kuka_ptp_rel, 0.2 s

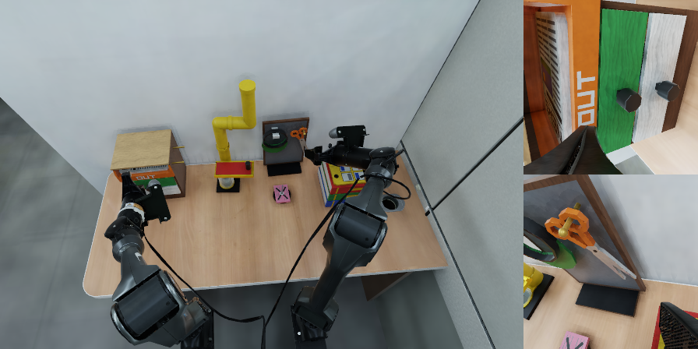R joints -37 106 -78 61 63 -70, 436 -240 187, 65 50 -57, 32 -86 -39, 99. L joints 33 79 -39 80 -20 23, 354 305 174, 85 16 -50, -50 -8 -86, 0. Camera -118 -34 916, 55 -2 -83, -7 -100 -2

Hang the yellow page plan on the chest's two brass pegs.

R: PTP_REL {A1 -2.23, A2 0.45, A3 -2.32, A4 -3.77, A5 -0.21, A6 -5.42}
R: GRIP(99.2)
L: PTP_REL {A1 -0.29, A2 0.14, A3 -0.12, A4 0.12, A5 0.45, A6 0.01}
